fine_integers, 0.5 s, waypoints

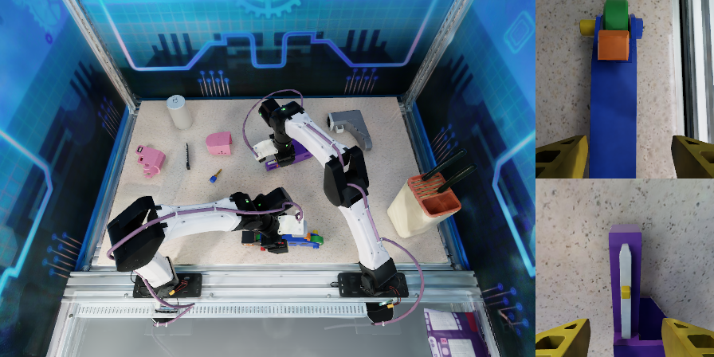R 417 -39 81, 12 5 -99, 92 37 12, 44. L 125 -46 79, -4 -46 -88, -100 2 4, 54. Camera -164 -8 951, 49 1 -87, 0 -100 -2
41716,-3898,8139,17230,25390,1594,4375,12547,-4637,7923,19225,-19486,4341,5361

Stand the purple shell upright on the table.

41672,-3797,8037,17285,25436,1640,4516,13321,-4604,11360,18849,-19501,5218,5368
